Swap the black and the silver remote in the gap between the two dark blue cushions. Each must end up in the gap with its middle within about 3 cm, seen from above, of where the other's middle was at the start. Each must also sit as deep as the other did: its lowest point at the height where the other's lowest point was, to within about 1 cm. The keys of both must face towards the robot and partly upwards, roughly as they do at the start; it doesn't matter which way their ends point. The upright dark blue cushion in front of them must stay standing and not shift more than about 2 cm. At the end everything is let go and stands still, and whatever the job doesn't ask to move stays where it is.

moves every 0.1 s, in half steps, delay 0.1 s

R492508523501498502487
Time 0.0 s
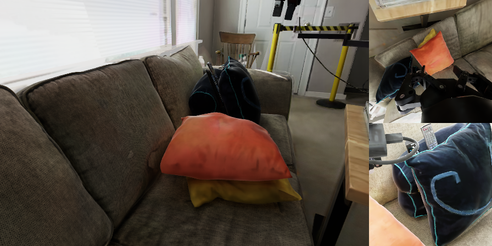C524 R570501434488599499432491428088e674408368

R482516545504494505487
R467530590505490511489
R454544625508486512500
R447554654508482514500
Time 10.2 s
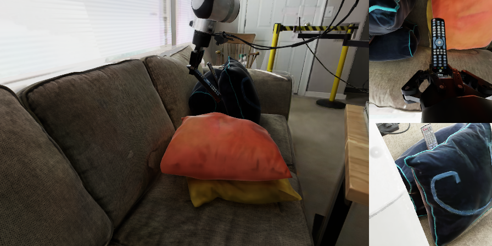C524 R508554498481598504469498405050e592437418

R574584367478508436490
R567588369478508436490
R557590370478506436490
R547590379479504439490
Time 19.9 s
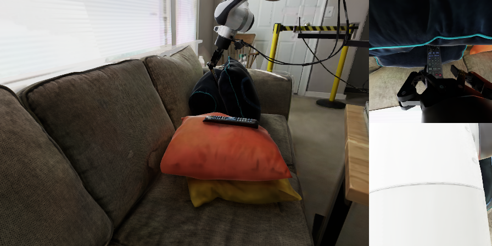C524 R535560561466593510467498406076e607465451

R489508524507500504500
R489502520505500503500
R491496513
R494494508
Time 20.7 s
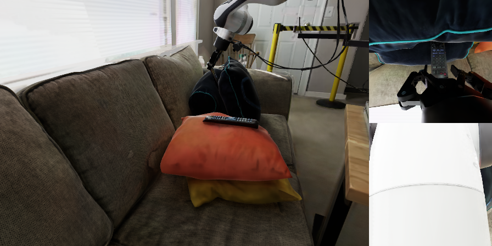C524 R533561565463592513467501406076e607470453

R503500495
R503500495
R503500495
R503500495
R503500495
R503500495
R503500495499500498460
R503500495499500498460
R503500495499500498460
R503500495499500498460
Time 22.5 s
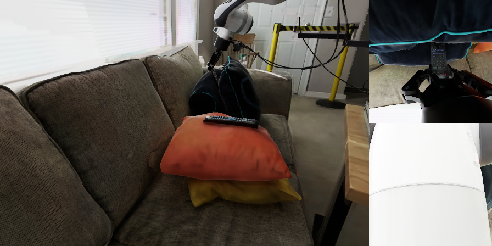C524 R534561564464592513467500406049e607468452

R494480506
R486460508
R480444510
R476434509
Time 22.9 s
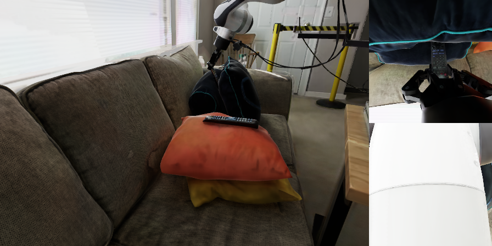C524 R533559564464592514467501406049e607467452

R481448508
R487466506
R494484506
R495492506
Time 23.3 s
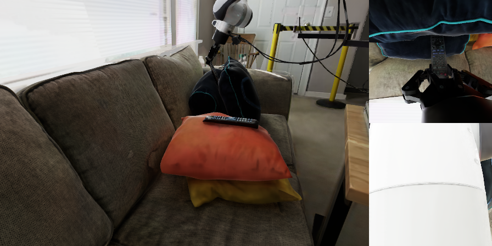C524 R531553564463592514467501406049e607465451

R497494509
R495494512
R495494512
R497496511
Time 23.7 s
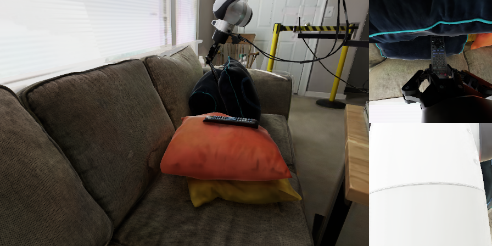C524 R531552564464592512467500406049e607466452

R496496507
R497498505
hold
hold
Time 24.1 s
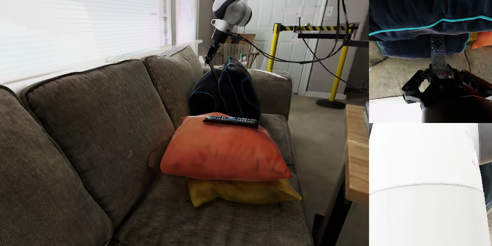C524 R530552565464592513467501406049e607468452

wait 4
R494500475496500501490
R490500453495500504490
R484500427493502504490
R481496410494502506490
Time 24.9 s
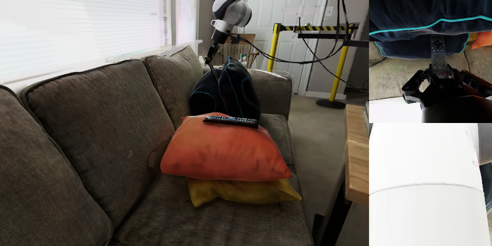C524 R530553564463592512467499405049e607467451

R480492401494504508490
R484490394492504509490
R496502399494504508490
R507516406496502507490
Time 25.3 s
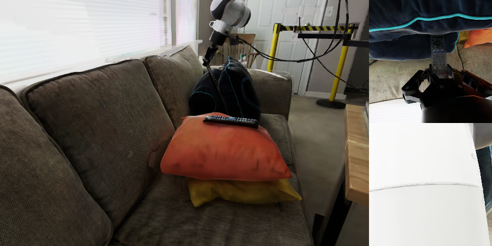C524 R526554553462592509466495406049e605459448

R519534425
R530546441
R534552454
R534554460
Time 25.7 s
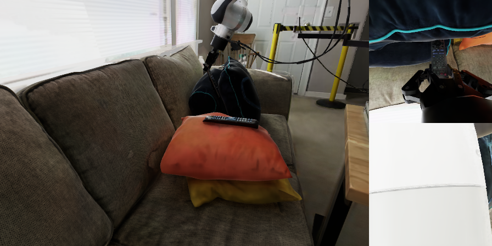C524 R527560545461592507465492407049e605453446

R528546468503500503490
R523538472
R516532478
R513530481503500503490
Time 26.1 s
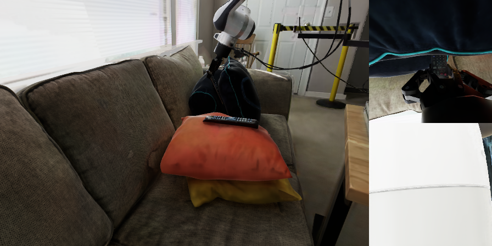C524 R531568542461592506465491407049e606453446

R508522485
R505514488
R503506491505500503490
R502502491505500503490
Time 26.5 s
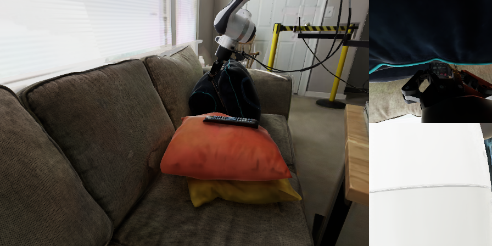C524 R532571541461592505465491407049e606454446

R502500491505498503490
R502500491505498503490
R502500491
R504498493
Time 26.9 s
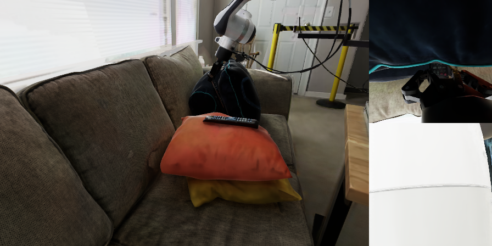C524 R532571541461592506465492407049e606454446

R504496493
R505496494
R505496494
R503498497
